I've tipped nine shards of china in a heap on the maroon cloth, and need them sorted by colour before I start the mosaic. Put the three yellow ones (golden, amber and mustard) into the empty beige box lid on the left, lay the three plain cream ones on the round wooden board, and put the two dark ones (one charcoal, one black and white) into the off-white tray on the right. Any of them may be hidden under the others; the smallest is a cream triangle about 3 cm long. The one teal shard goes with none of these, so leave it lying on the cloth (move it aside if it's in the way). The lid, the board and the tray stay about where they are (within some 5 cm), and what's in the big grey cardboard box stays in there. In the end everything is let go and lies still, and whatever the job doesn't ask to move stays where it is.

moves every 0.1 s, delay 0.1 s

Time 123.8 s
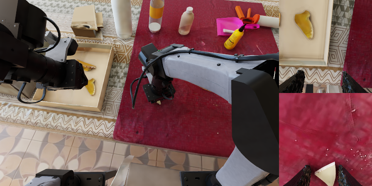C565 R521634306499600500594501534033 L459592301517592534599484496046

R501502498499500500494
R501502498499500500494
R501502498499500500494
R501502498499500500494
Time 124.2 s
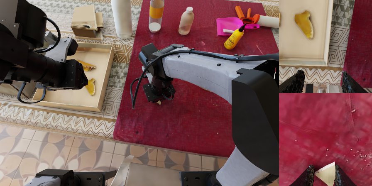C565 R521634306499600500594501534025 L459592301517592534599484496046

R501502498498500500494
R501502498498500500494
R501502498498500500495
R501502498498500500495
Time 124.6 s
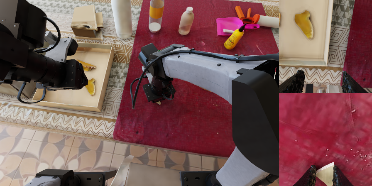C565 R521634306499600500594501534022 L459592301517592534599484496046

R501502498498500500507
R501502498
R501502498
R501502498
